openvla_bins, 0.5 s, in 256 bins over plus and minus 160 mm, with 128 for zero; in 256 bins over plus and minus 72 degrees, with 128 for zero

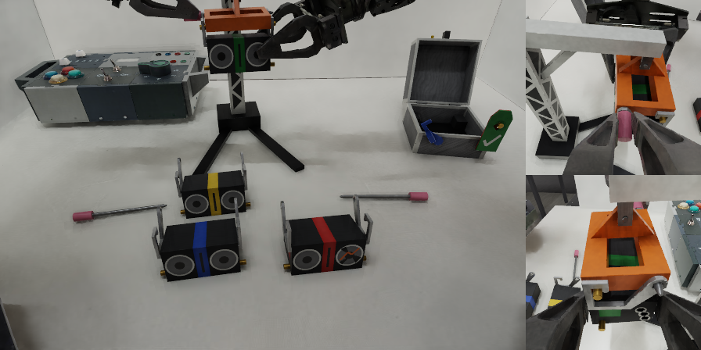R 0 -183 449, -92 37 11, -15 -59 80, 54. L -101 -221 428, 88 27 40, 18 58 -79, 11. Camera 315, -2 -79 -61

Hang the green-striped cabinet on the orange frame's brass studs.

128 128 128 128 128 128 47 128 128 128 128 128 128 135
